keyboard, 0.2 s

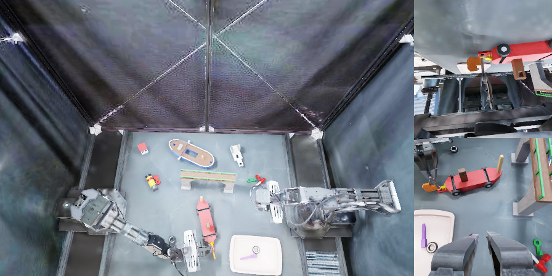R 213 1048 219, -57 82 2, 2 0 100, 9. L 32 1180 70, 71 70 12, -16 -1 99, 7. Camera 1251, 1 90 44, 100 -1 0

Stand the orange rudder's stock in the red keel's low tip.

L> w1 x7
